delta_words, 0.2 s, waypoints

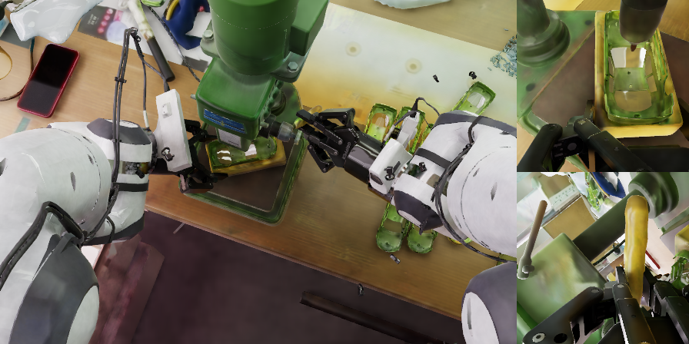R 81 936 387, -76 22 61, -23 79 -57, 18. L -76 1024 344, 73 67 17, 22 0 -98, 74. Camera 1097, 0 96 29, 100 0 0

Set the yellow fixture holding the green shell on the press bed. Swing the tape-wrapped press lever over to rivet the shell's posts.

R right 6 up 47 away 17 tipaway 36 tipright 14 close 18 L left 1 away 1 tipaway 0 close 40
